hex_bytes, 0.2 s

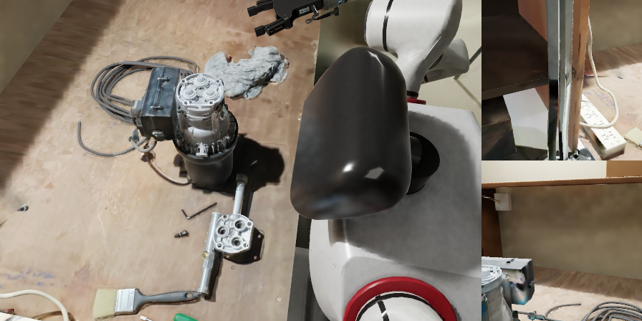R 36 467 661, -95 26 -19, -20 1 98, 63. L -127 472 -157, -67 57 47, 57 0 82, 63. Camera 736, 0 84 54, 100 0 0

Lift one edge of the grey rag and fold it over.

76A81979277F76C93A68C800800800800800800000
